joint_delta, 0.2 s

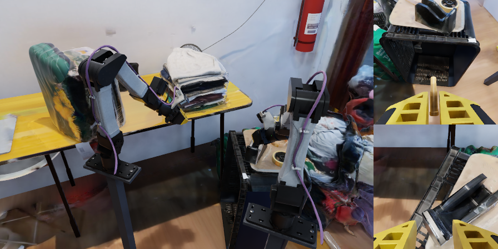R joints 8 111 47 16 -33 -28, 402 -164 11, 48 62 -63, 77 -64 -4, 30. L joints -10 90 35 6 40 33, 319 144 67, 38 -73 -57, -87 -49 4, 6. Camera -568 -247 721, 75 33 -57, 40 -92 0

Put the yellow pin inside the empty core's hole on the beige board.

R527422428540442477501 L449485500483548540494
